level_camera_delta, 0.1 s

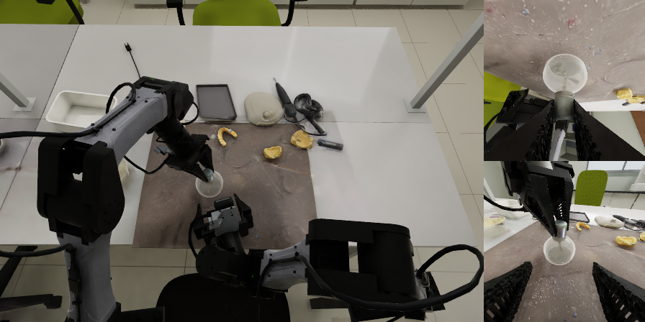R -59 667 235, -28 23 93, 96 0 28, 90. L -88 641 304, 46 82 -33, 53 4 85, 27. Camera 714, 0 88 47, 100 0 0

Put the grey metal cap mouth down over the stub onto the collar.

R500500500500500500501 L500500500500500500494
